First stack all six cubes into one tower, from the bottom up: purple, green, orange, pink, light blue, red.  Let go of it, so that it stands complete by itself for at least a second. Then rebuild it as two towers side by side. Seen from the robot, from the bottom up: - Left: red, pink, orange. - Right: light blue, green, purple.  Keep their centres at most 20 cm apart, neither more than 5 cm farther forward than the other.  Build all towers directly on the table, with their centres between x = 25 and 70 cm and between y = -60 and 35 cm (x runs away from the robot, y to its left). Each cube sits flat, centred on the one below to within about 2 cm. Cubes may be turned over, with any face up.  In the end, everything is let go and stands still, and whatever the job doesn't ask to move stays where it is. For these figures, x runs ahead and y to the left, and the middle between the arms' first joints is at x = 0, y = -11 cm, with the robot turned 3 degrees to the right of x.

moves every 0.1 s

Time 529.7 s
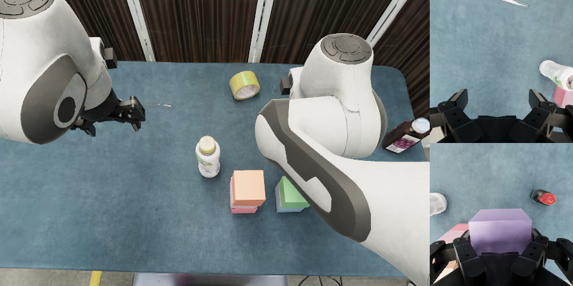C568 R548665317502600498600498506067e553550213 L446643317500600500599500513084e425548203

R520496420502504503490
R515514435502502503490
R508522457502500502490
R503525476503499502490
R501518489504499502490
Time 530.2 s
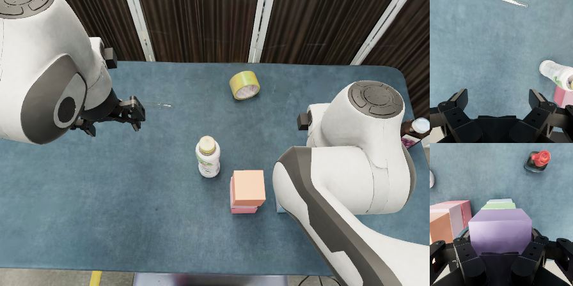C568 R553668299502600497600498502067e554548196 L446643317500600500599500513084e425548203

R501511495504499502490
R501506497503499502490
R501505498503499502490
R501504498503499502490
R501504498503499502490
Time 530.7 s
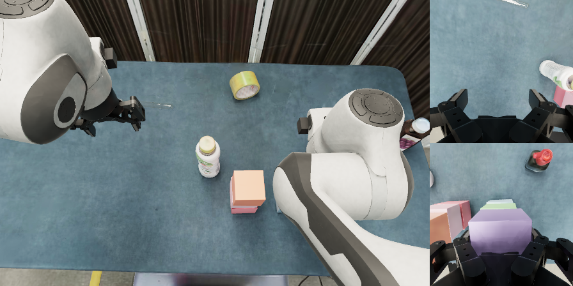C568 R553670299500600499600500503067e554548196 L446643317500600500599500513084e425548203

R500502497
R499500497
R499498498
R498497499
R499498500
